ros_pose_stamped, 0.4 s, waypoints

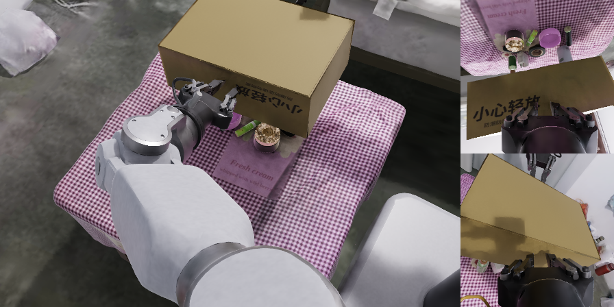R 573 -203 231, 27 71 -65, 90 5 43, 22. L 560 19 230, 11 -88 -47, 99 6 12, 22. Camera 284 457 869, 27 -43 -86, -85 -53 0
right_pose: {position: {x: 0.5725, y: -0.2031, z: 0.2308}, orientation: {x: -0.561, y: -0.715, z: -0.398, w: 0.125}}
right_gripper: {position: 0.0217}
left_pose: {position: {x: 0.5601, y: 0.0191, z: 0.2295}, orientation: {x: 0.609, y: 0.602, z: -0.316, w: 0.409}}
left_gripper: {position: 0.0223}

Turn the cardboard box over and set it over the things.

right_pose: {position: {x: 0.5810, y: -0.1978, z: 0.2188}, orientation: {x: -0.553, y: -0.718, z: -0.407, w: 0.112}}
right_gripper: {position: 0.0222}
left_pose: {position: {x: 0.5699, y: 0.0111, z: 0.2175}, orientation: {x: 0.608, y: 0.601, z: -0.316, w: 0.412}}
